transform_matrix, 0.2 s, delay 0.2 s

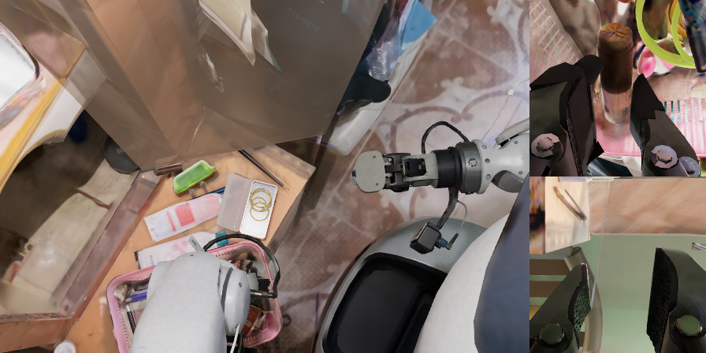R 242 -136 59, 83 55 -4, 3 2 100, 32. L 318 81 60, -10 -16 -98, 90 40 -16, 14. Camera 280 82 1078, 8 -15 -99, -88 -48 0
right matrix: -0.551 0.028 0.834 0.242 0.835 0.025 0.550 -0.136 -0.005 0.999 -0.037 0.059; gripper: 0.032
left matrix: -0.421 0.902 -0.102 0.318 0.901 0.402 -0.163 0.081 -0.106 -0.160 -0.981 0.060; gripper: 0.014

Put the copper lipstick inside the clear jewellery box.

right matrix: -0.551 0.028 0.834 0.242 0.834 0.025 0.551 -0.136 -0.005 0.999 -0.037 0.059; gripper: 0.033
left matrix: -0.311 0.949 -0.054 0.340 0.942 0.300 -0.153 0.012 -0.129 -0.098 -0.987 0.109; gripper: 0.000
